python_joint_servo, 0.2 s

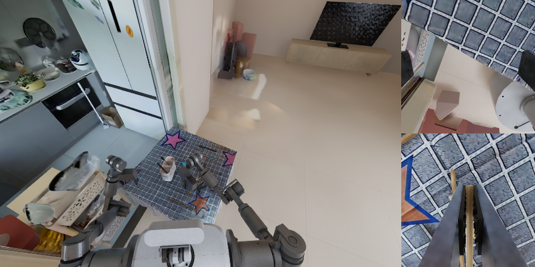R joints 158 -109 -122 -46 35 110 -83, 459 27 83, -9 14 -99, 81 58 1, 5. L joints -125 -84 107 -111 -24 141 -29, 478 435 161, 0 0 -100, -1 -100 0, 94. Camera -47 -66 1257, 67 -3 -74, -5 -100 -1
right.servo_j([2.752, -1.895, -2.134, -0.811, 0.614, 1.927, -1.444])
right.gripper.move(0.005)
left.servo_j([-2.180, -1.458, 1.864, -1.932, -0.417, 2.455, -0.503])
left.gripper.move(0.094)

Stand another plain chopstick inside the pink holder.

right.servo_j([2.791, -1.895, -2.075, -0.863, 0.628, 1.963, -1.378])
right.gripper.move(0.000)
